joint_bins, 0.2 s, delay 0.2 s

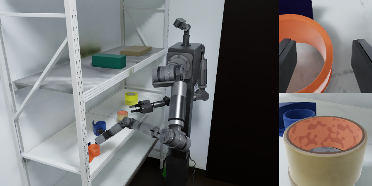R joints 84 -97 -119 -87 -1 3 -7, 385 40 121, 86 49 -13, 50 -87 0, 80. L joints 102 43 -63 -112 -6 35 -39, 411 497 81, 72 -18 -67, -24 -97 0, 33. Camera -332 1656 900, 35 -87 -34, -93 -37 0

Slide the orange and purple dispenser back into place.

128 128 128 128 128 128 128 255 128 128 128 128 129 127 127 103
